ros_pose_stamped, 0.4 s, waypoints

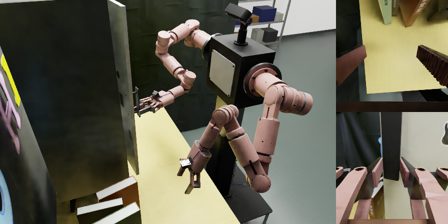R 504 118 482, 86 50 9, 50 -87 0, 28. L 414 411 296, 37 -4 -93, -6 -100 2, 81. Camera 691 1009 1090, -28 -78 -56, -94 34 0
right_pose: {position: {x: 0.5036, y: 0.1176, z: 0.4817}, orientation: {x: -0.652, y: -0.175, z: -0.714, w: 0.189}}
right_gripper: {position: 0.0284}
left_pose: {position: {x: 0.4136, y: 0.4106, z: 0.2957}, orientation: {x: 0.982, y: -0.026, z: 0.188, w: 0.013}}
left_gripper: {position: 0.0814}

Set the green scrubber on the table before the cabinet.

right_pose: {position: {x: 0.3663, y: 0.0361, z: 0.4818}, orientation: {x: -0.604, y: -0.301, z: -0.661, w: 0.329}}
right_gripper: {position: 0.0000}
left_pose: {position: {x: 0.4724, y: 0.2681, z: 0.3351}, orientation: {x: 0.922, y: -0.123, z: 0.356, w: 0.088}}
